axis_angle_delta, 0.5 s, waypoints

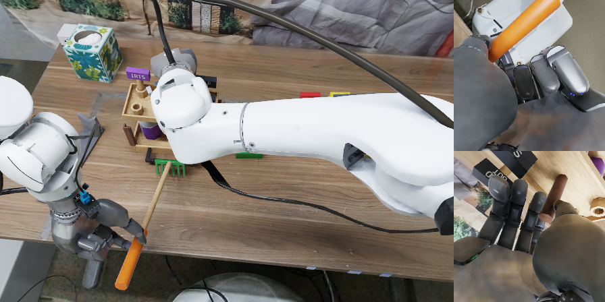R 626 251 209, 21 51 -83, 96 6 28, 19, tips -74 148 233, -75 178 230, -92 134 186, -105 129 162, -108 128 139. L 275 237 156, -34 -78 -53, -31 62 -72, 17, tips -69 147 217, -68 177 218, -36 153 135, -15 153 131, 1 157 123. Camera 98 48 786, 54 7 -84, 12 -99 0

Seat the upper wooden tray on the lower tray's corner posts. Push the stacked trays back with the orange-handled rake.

right position: -0.3 0.0 -1.5; rotation: -0.85 0.48 0.22 0.2; gripper: 0.0; thumb: 0.0 0.0 0.0; index: 0.0 0.0 0.0; little: 0.0 0.0 0.0
left rotation: -0.95 -0.21 -0.22 0.1; gripper: 0.0; thumb: 0.0 0.0 0.0; index: 0.0 0.0 0.0; middle: 0.0 0.0 0.0; little: 0.0 0.0 0.0
